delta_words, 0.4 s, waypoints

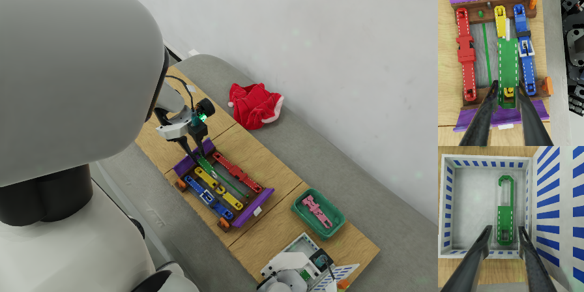R 167 681 126, 49 80 36, 60 -1 -80, 27. L -45 625 375, 40 78 -49, -77 0 -63, 17. Camera 755, 0 84 55, 100 0 0

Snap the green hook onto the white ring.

R right 1 down 15 away 2 tipaway 0 open 1 L right 0 tipaway 0 close 17
